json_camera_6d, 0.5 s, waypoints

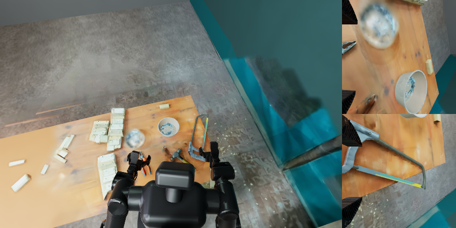R 269 256 1452, -4 -26 97, 100 -3 4, 86. L -212 289 1413, 15 -35 93, 98 19 -9, 105. Camera 1473, 2 -53 -85
{"right": {"position": [0.269, 0.256, 1.452], "rotation": [-0.019, -0.966, -0.259, 0.999, -0.029, 0.037], "gripper": 0.086}, "left": {"position": [-0.212, 0.289, 1.413], "rotation": [0.148, -0.919, -0.366, 0.977, 0.193, -0.087], "gripper": 0.105}}

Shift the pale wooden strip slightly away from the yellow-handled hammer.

{"right": {"position": [0.315, 0.368, 1.434], "rotation": [0.095, -0.995, 0.007, 0.995, 0.094, -0.035], "gripper": 0.068}, "left": {"position": [-0.212, 0.289, 1.413], "rotation": [0.148, -0.919, -0.366, 0.977, 0.193, -0.087], "gripper": 0.105}}
